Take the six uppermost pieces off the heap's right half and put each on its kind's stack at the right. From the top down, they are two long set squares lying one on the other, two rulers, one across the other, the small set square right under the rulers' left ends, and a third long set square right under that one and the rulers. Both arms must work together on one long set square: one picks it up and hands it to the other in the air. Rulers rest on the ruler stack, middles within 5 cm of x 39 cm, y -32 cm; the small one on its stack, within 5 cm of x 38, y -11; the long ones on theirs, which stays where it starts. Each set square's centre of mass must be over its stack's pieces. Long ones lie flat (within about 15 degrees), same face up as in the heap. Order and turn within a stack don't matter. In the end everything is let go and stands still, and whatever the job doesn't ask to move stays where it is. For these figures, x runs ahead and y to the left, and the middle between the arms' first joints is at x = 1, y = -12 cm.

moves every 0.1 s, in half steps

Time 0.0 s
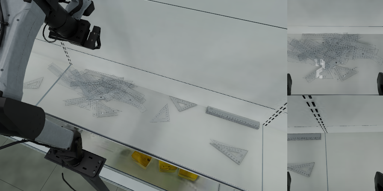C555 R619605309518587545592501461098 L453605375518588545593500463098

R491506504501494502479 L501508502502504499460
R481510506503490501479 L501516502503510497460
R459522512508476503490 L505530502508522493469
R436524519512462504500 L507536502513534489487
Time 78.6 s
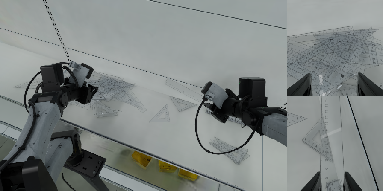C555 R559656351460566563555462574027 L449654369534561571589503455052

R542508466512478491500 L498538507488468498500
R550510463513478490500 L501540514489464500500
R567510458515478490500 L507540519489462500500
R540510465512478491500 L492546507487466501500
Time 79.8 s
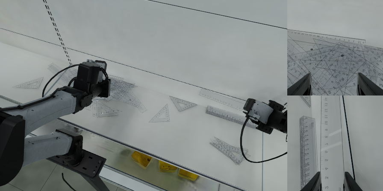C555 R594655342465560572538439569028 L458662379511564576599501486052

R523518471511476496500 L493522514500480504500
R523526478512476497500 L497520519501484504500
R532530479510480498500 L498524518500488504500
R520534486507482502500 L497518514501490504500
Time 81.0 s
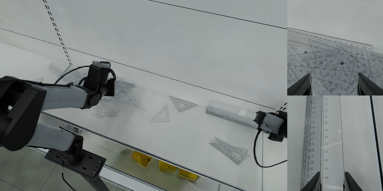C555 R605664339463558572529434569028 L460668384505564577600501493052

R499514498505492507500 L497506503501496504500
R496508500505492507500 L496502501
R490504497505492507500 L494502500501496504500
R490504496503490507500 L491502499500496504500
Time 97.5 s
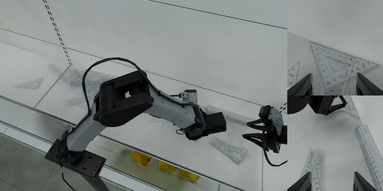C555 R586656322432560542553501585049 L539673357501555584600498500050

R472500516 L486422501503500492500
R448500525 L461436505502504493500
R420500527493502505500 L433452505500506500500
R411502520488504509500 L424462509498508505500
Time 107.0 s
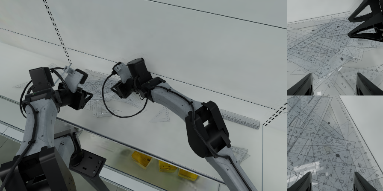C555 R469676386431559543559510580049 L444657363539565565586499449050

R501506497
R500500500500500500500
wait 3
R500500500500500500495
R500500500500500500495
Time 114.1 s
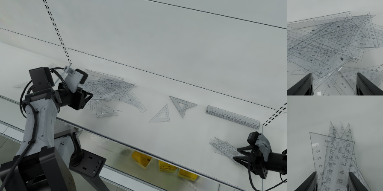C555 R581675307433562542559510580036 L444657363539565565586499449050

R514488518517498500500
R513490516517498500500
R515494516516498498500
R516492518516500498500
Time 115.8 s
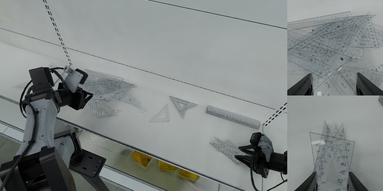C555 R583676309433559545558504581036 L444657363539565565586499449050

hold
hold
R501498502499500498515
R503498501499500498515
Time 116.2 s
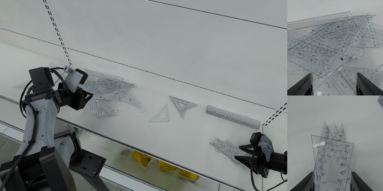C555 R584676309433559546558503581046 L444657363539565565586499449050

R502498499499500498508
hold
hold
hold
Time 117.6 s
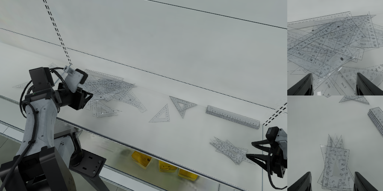C555 R588658305434558548562507578050 L444657363539565565586499449050

R572444486506510493500
R560462494507508491500
R530486495504502494500
R514500497
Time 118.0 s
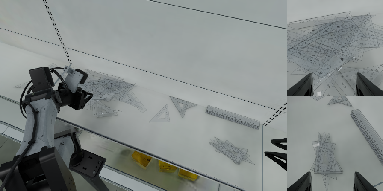C555 R597651304439559553567502574050 L444657363539565565586499449050

R503506497
R501506497
R501506497
R501506497
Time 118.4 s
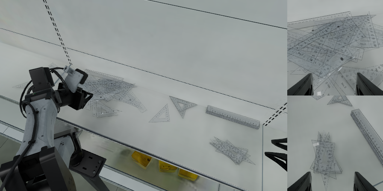C555 R597651304439559553566501575050 L444657363539565565586499449050

R502506499
R502504499
hold
hold
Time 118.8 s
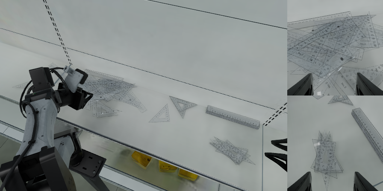C555 R597652304439559552566502575050 L444657363539565565586499449050

hold
hold
hold
hold
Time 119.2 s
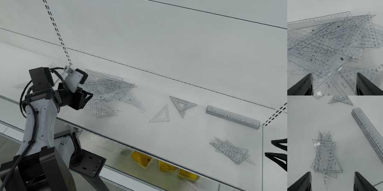C555 R597652304439559552566502575050 L444657363539565565586499449050

hold
hold
hold
hold
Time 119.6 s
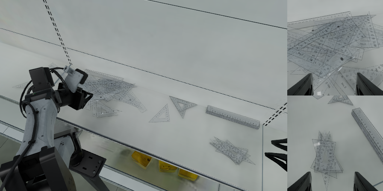C555 R598652304439559552566502575050 L444657363539565565586499449050

hold
hold
hold
hold
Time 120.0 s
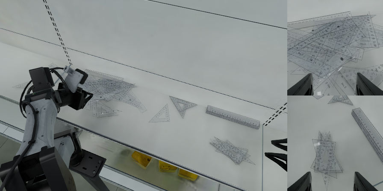C555 R597652304439559552566502575050 L444657363539565565586499449050

done
